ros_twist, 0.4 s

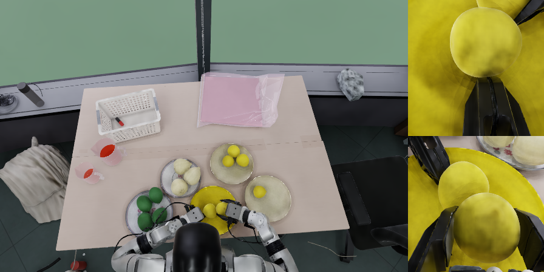R 217 -80 45, 35 82 -45, 94 -31 16, 52. L 192 -12 14, 39 -71 -59, -88 -48 -1, 0. Camera 22 -19 1097, 44 1 -90, 0 -100 -1

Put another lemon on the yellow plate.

right_twist: {linear: {x: 0.008, y: 0.022, z: -0.009}, angular: {x: -0.01, y: -0.01, z: -0.01}}
right_gripper: {position: 0.070}
left_twist: {linear: {x: 0.002, y: 0.001, z: 0.000}, angular: {x: 0.00, y: 0.00, z: 0.00}}
left_gripper: {position: 0.000}
